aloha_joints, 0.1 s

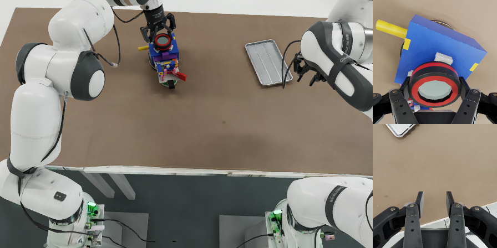R joints 1 -32 1 -139 1 108 25, 383 -384 248, 0 0 -100, -37 -93 0, 38. L joints -22 38 -2 -71 -15 101 -52, 639 111 115, -22 -20 -95, 59 -81 4, 73. Camera -181 9 1031, 44 0 -90, 3 -100 2
[-0.388, 0.666, -0.027, -1.235, -0.257, 1.766, -0.904, 0.83, 0.019, -0.556, 0.012, -2.432, 0.010, 1.882, 0.431, 0.43]

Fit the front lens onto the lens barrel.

[-0.390, 0.680, -0.019, -1.208, -0.221, 1.750, -0.906, 0.37, 0.019, -0.556, 0.012, -2.432, 0.010, 1.882, 0.431, 0.44]
